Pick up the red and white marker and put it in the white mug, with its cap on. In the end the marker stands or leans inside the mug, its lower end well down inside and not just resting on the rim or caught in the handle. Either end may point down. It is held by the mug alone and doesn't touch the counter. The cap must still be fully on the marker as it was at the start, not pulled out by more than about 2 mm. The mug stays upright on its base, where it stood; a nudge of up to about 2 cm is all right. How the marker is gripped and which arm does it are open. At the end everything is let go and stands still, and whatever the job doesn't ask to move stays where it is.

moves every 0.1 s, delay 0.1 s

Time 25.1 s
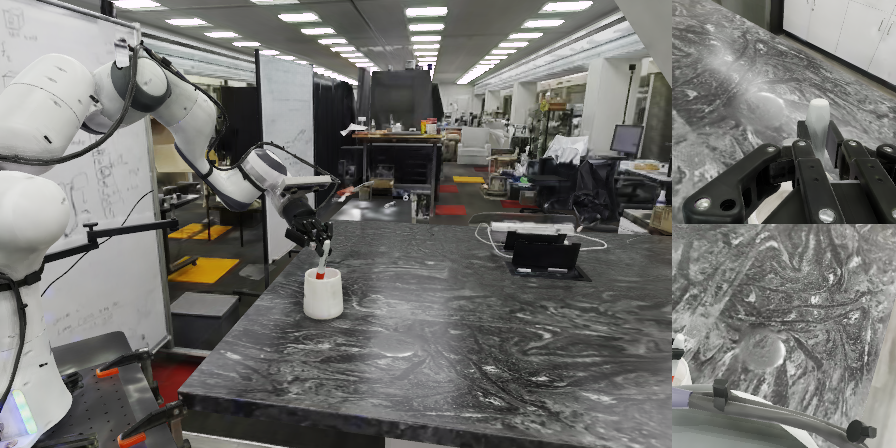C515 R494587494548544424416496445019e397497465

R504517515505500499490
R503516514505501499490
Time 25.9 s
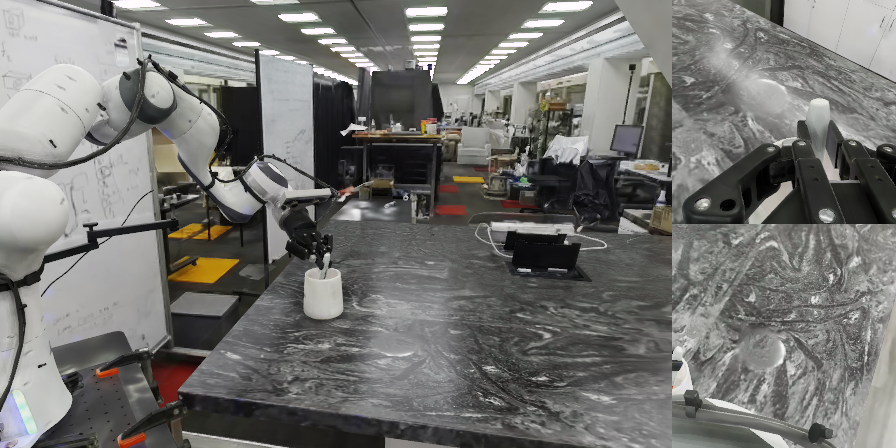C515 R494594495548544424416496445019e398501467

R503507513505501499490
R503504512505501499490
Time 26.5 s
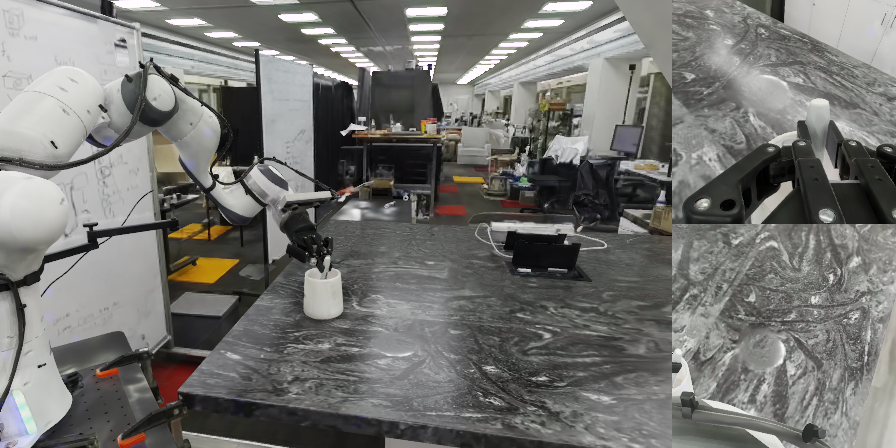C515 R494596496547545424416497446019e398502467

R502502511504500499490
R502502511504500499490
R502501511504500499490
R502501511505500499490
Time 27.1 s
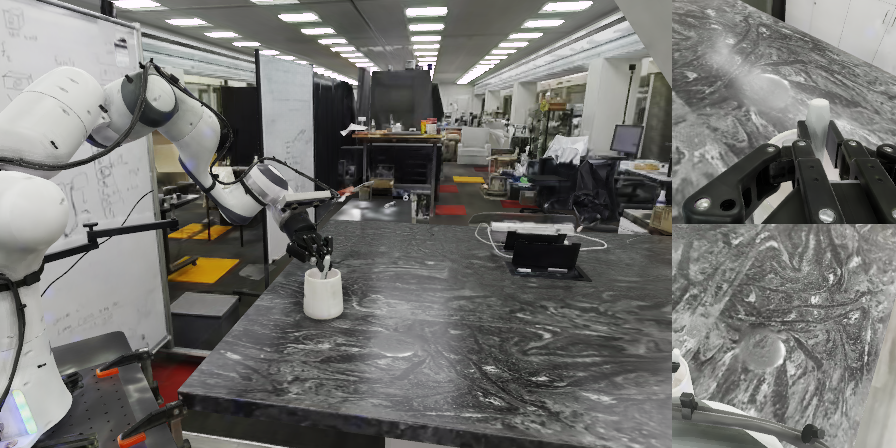C515 R494596497548545425416497445019e399503467

R502502507504501499490
R502502507503501499490
R502502507503500500490
R502502507503500500490
R501502506503500500490
R501502506503500500490
R501502506503500500490
R501502506503500500490
R502502506503500500490
R502501506
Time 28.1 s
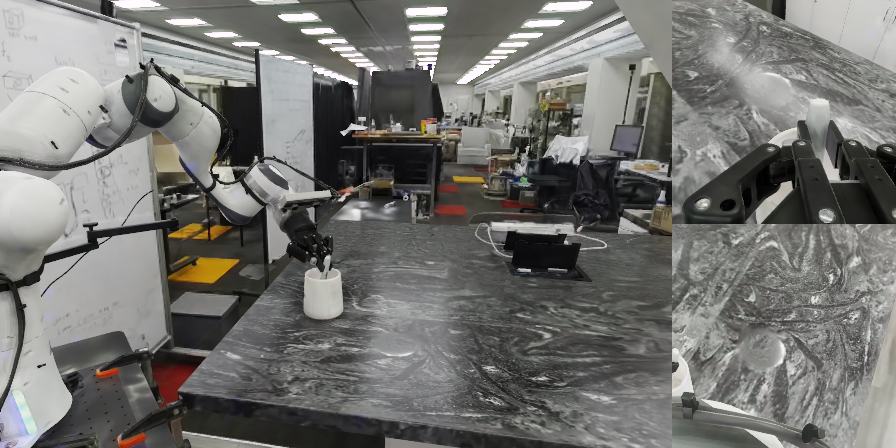C515 R494596497548546425416498445019e399503467

R501500504
R501500503
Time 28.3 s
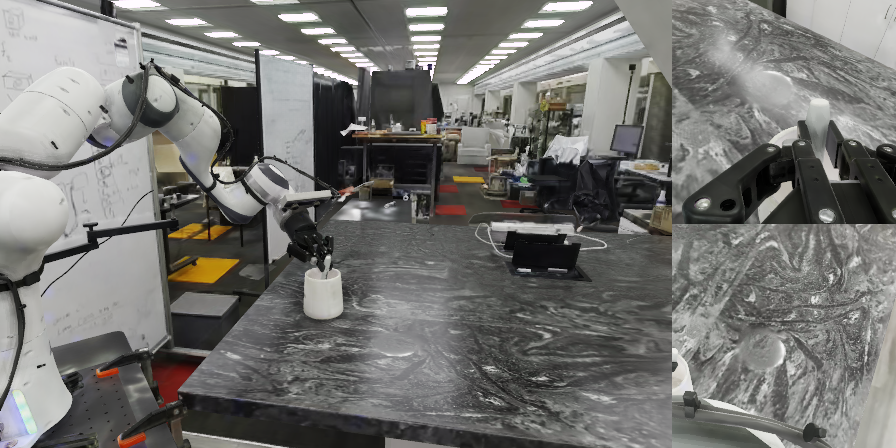C515 R494596498548546425416498445019e399503467

R500501503
R500501503
R500501503
R501501503
R501500502
R501500502
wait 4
R500500502501500499540
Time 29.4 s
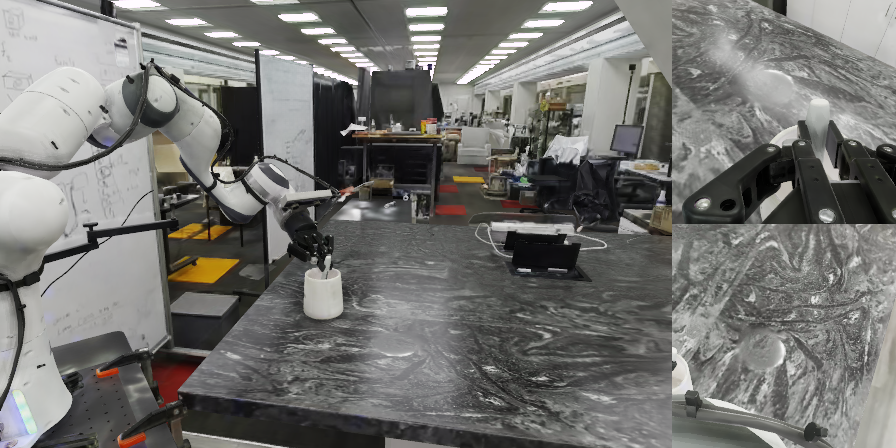C515 R494596498548547426416499445019e399503467

R500500501501500499540
R498497503500500500540
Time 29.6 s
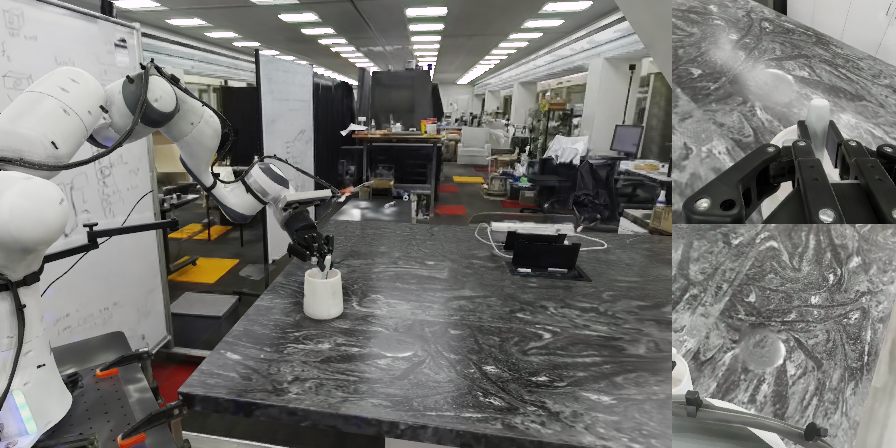C515 R495596499548547426416499445028e399503467

R497493505500500500540
R490478515500500500540
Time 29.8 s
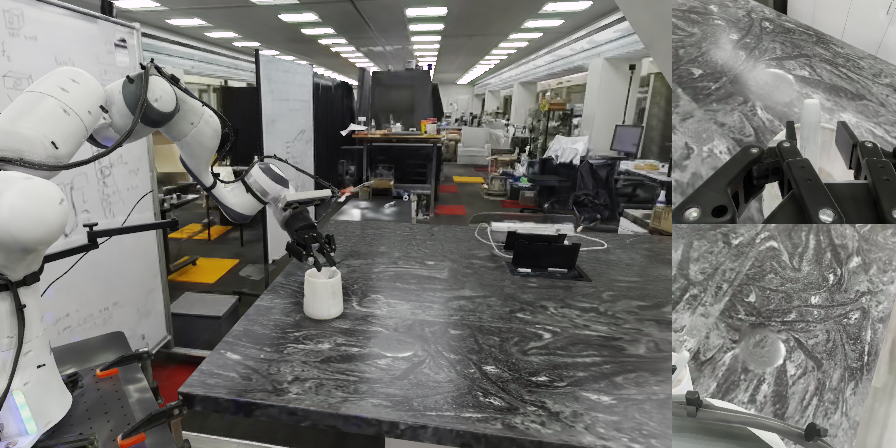C515 R495596499548548426416500445047e399503467

R483463524499500500540
R475447531498501500531
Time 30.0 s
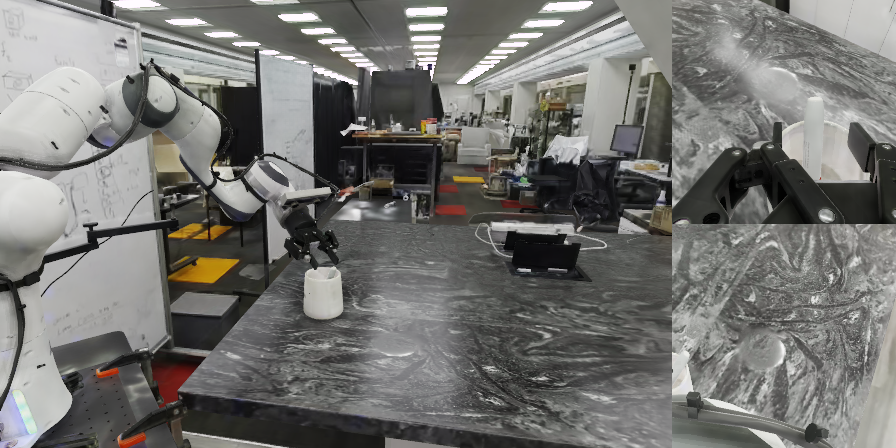C515 R494593502549548427416501445066e398503467

R469437535497501501522
R474451525497501502512
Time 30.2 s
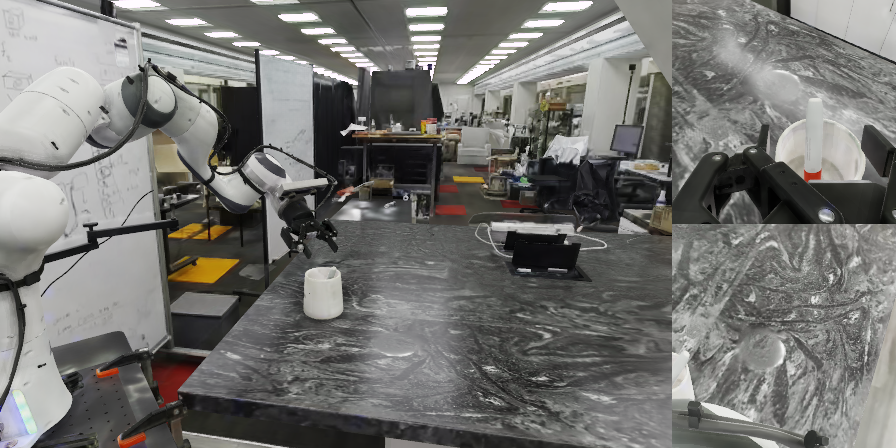C515 R491586508549548427416502445085e397503468

R482468513497500502500
R490485501497501503500
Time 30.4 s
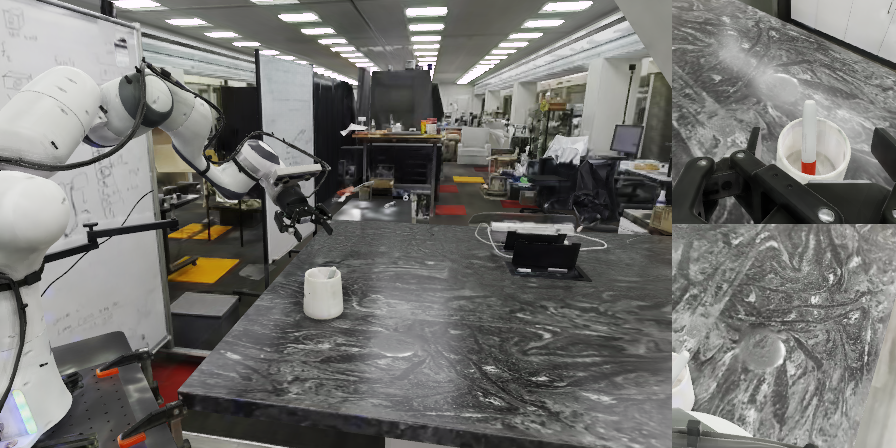C515 R488579513549548428417503445087e396502468

R494493493496501502500
R495495492496501502500
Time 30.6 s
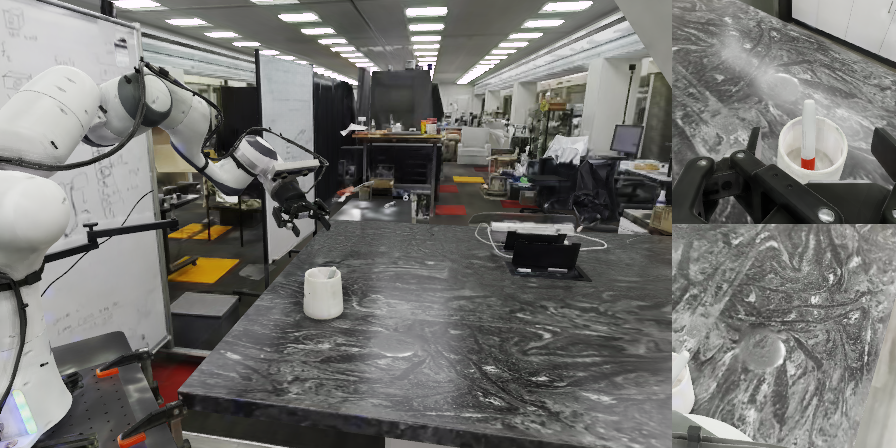C515 R488579513549548428416503445087e396502468

R495495493496501502500
R495495493496501502500
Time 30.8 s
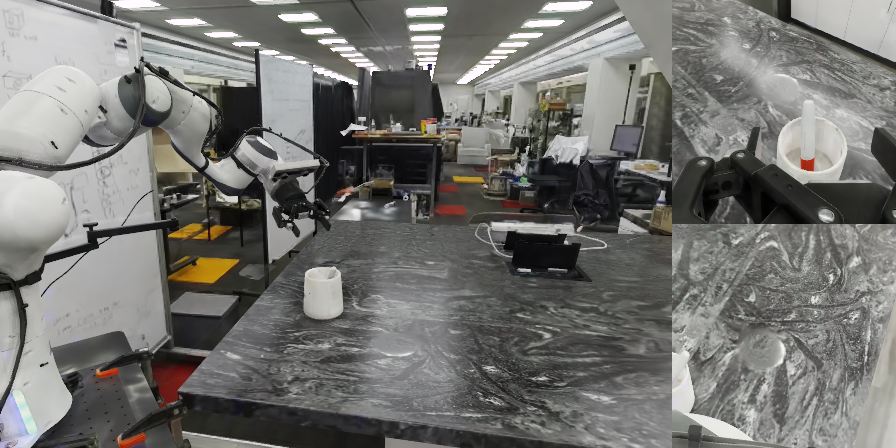C515 R488579513549548427416503445087e396502468

R495495493496501502500
R495495494496501502500
R495495494497500502500
R496496496497500502500
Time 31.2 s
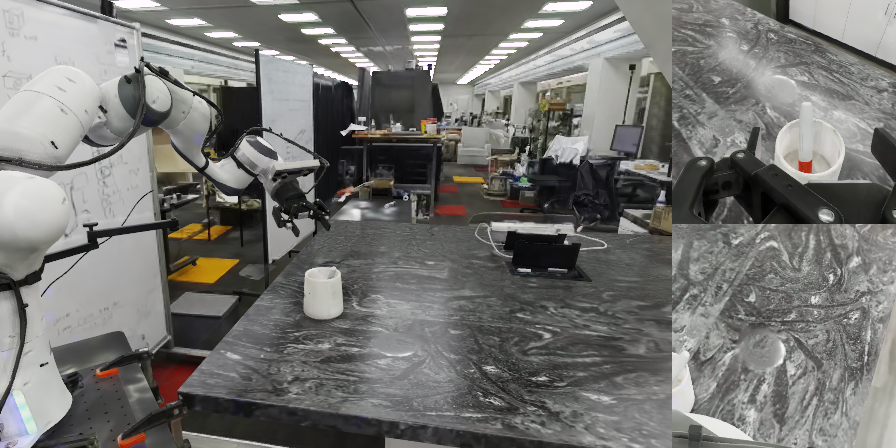C515 R487579512548548427416502446087e396502468

R496496496
R496496496
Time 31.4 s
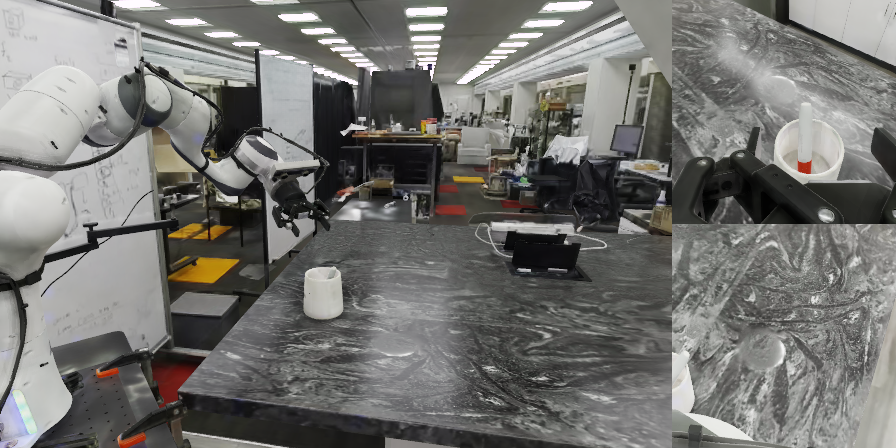C515 R487579512548548427416501445087e396502468

R496496496
R496496496
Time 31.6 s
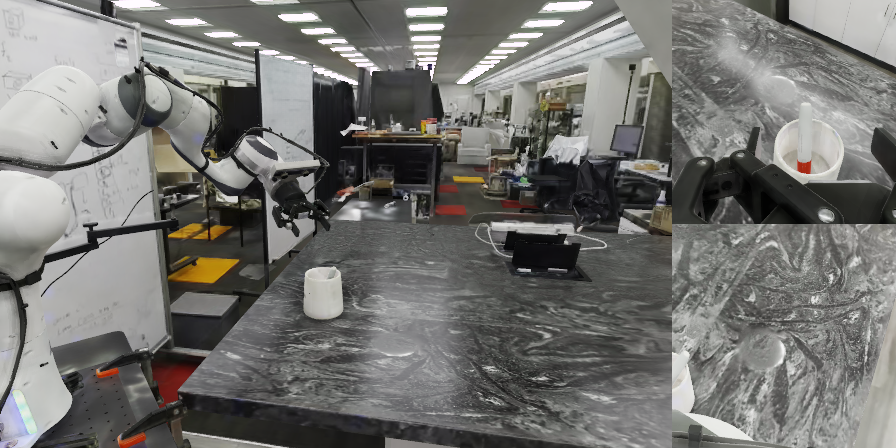C515 R487579512548548427416501445087e396502468

R496496496
R496496497
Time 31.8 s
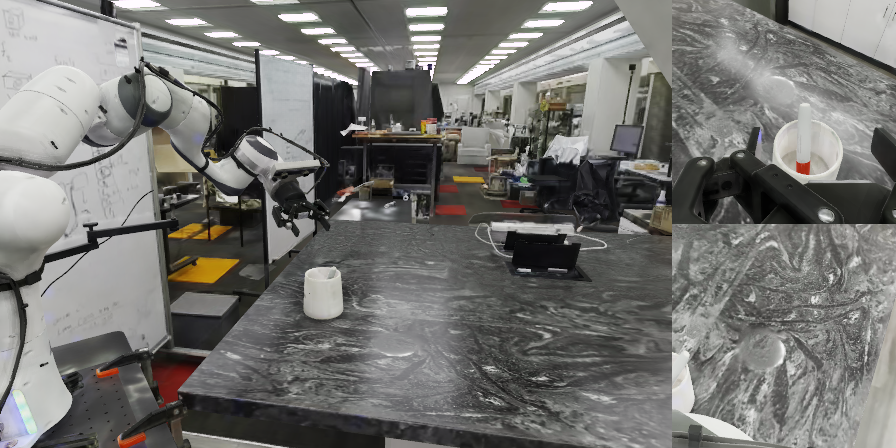C515 R487579512548547426416500446087e396502468

R497497499
R497497500
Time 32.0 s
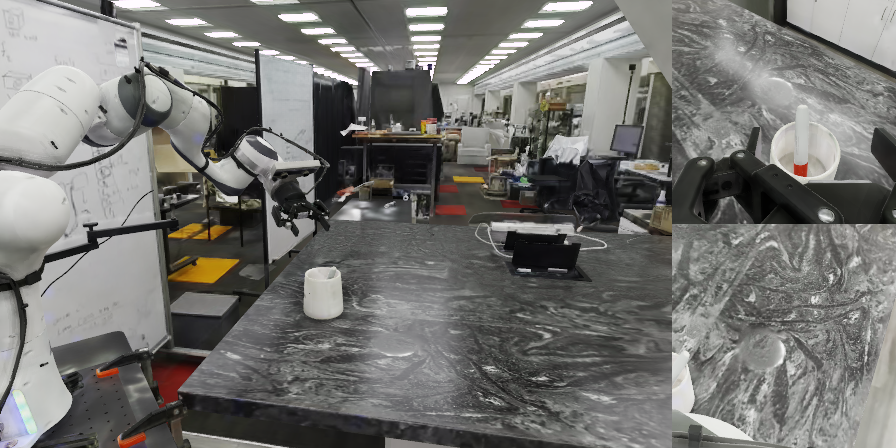C515 R487578511548547426416499446087e396502468

R498498500
R498498501
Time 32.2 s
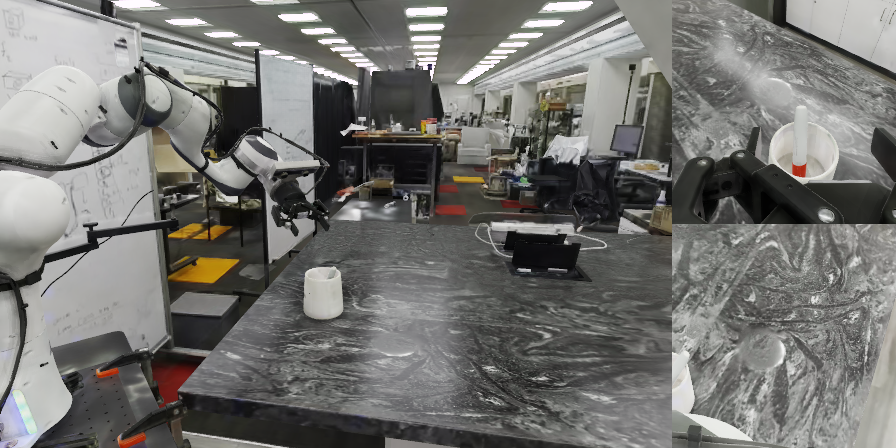C515 R487578511548547426416499446087e396502468

R499498501
R499498501
R499498501
R499498501
R499498501
R499498501
R499498500
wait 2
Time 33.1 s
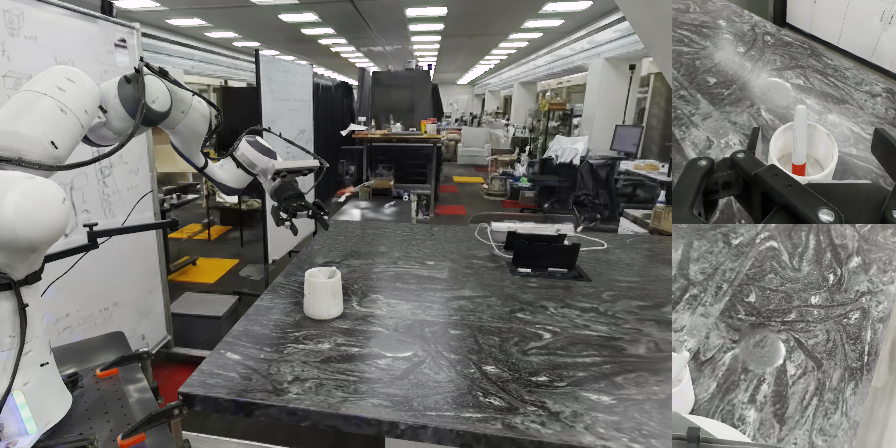C515 R486578511548547426416499445087e395502468

hold
hold
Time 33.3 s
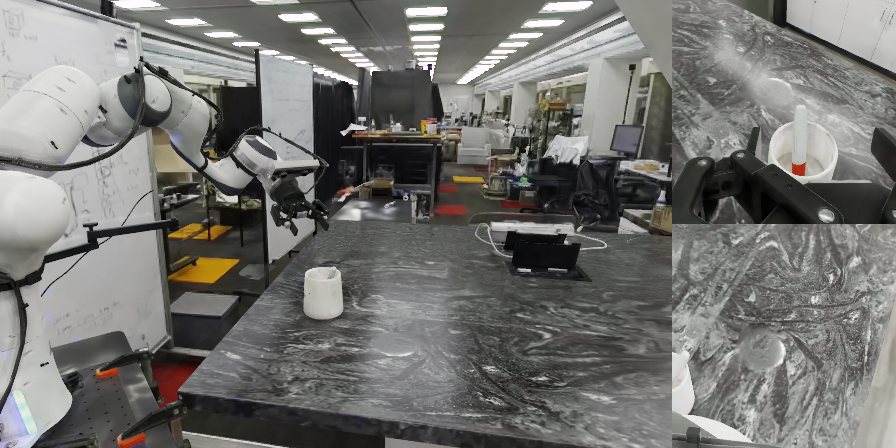C515 R486578511548547426416499445087e395502468

hold
hold
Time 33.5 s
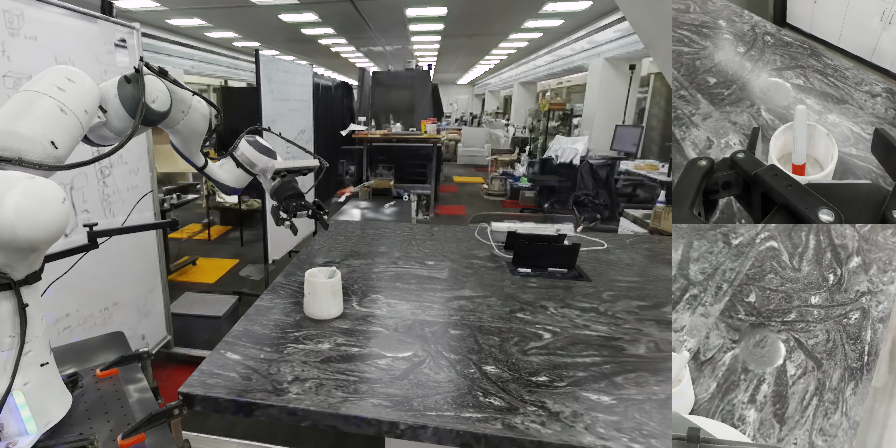C515 R486578511548547426416499445087e395502468

hold
hold
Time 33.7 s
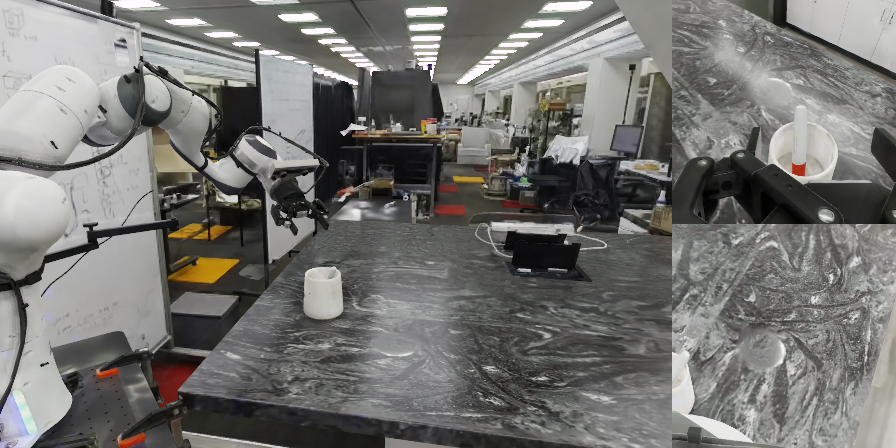C515 R486578512548547426416499445087e395502468

hold
hold
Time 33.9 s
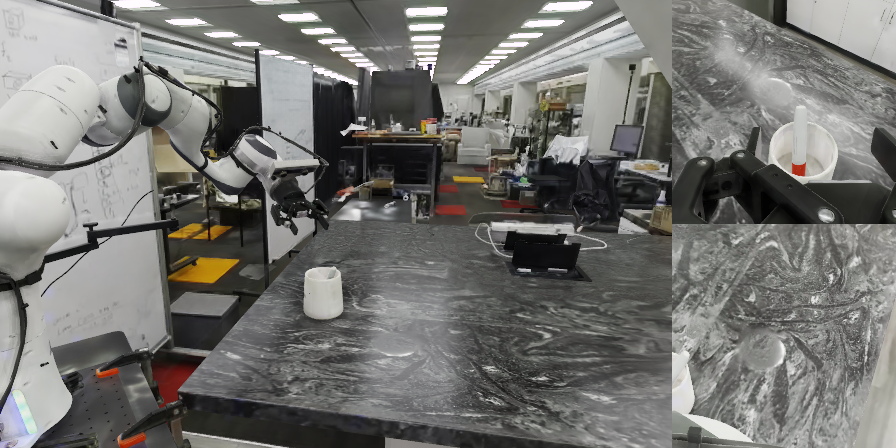C515 R486578512548547426416499445087e395502468

hold
hold
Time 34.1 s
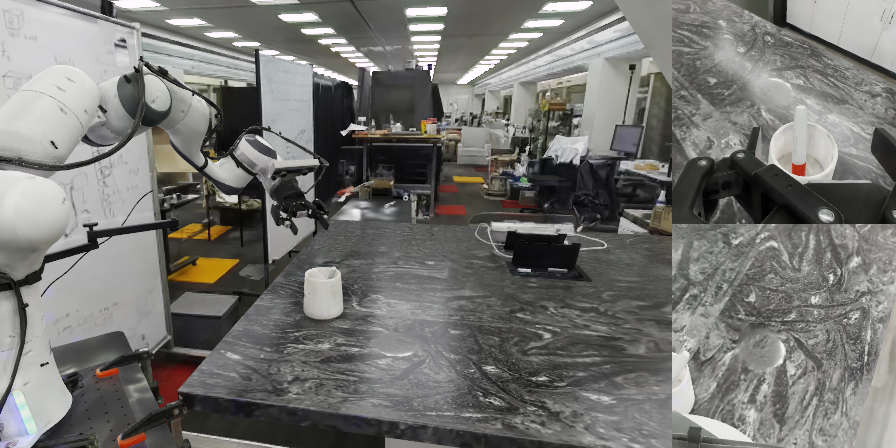C515 R486578512548547426416499445087e395502468

done
